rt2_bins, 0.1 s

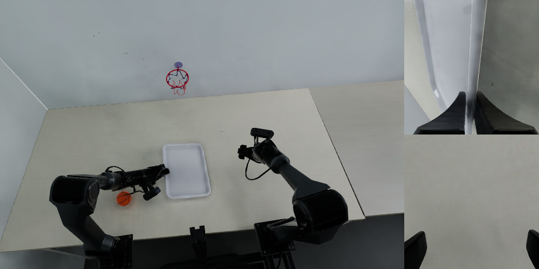R 296 -274 122, 38 -12 -92, -29 -96 0, 99. L 286 109 51, 38 -69 -62, -4 66 -75, 8. Camera -124 -31 976, 54 -3 -84, -8 -100 -2

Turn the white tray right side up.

0 128 128 128 128 128 128 0 128 128 128 128 128 129 255
